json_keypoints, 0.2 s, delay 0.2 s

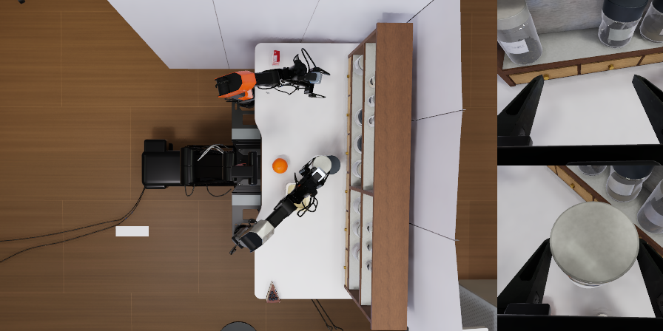R 320 13 232, 58 64 -51, 74 -67 1, 76. L 338 351 201, 92 -15 -36, -16 -99 0, 92. Camera 10 55 2001, 1 -3 -100, 100 2 1
{"right": {"points": [250.2, -63.1, 293.2, 284.7, 45.4, 232.1, 355.5, -18.8, 232.9]}, "left": {"points": [227.9, 369.6, 243.9, 329.1, 295.7, 201.0, 347.6, 406.5, 200.9]}}

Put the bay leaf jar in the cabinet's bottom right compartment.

{"right": {"points": [260.4, -99.2, 294.3, 326.1, -8.2, 234.4, 371.1, -79.5, 234.8]}, "left": {"points": [227.9, 369.5, 244.0, 329.1, 294.9, 201.1, 347.8, 407.0, 201.0]}}
